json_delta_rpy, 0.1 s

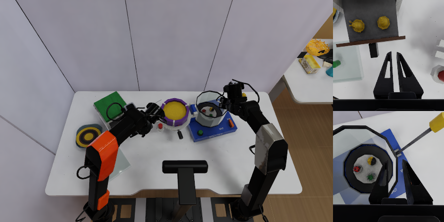R 448 -277 173, 65 -15 -74, -23 -97 0, 22. L 323 166 159, 44 24 -86, 50 -86 2, 8. Camera -81 49 943, 53 -2 -85, -1 -100 2

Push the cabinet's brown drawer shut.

{"right": {"position": {"x": -5.5, "y": 8.6, "z": 3.3}, "rotation": {"roll": -2.9, "pitch": -1.3, "yaw": 2.5}, "grip": 0.25}, "left": {"position": {"x": 2.9, "y": 4.3, "z": -7.6}, "rotation": {"roll": -0.1, "pitch": 0.1, "yaw": 1.1}, "grip": 0.00}}
